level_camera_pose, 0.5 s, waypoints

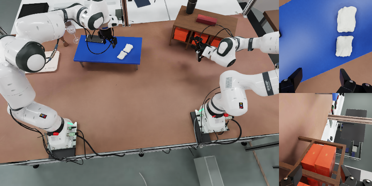R 382 945 890, -54 27 79, -29 -95 13, 79. L -235 881 810, 0 100 0, 86 0 -51, 76. Camera 1136, -2 90 43, 100 2 0
R596736472446527579471405513079 L441720453500600500586500449076

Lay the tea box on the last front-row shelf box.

R596735472446526580472405512080
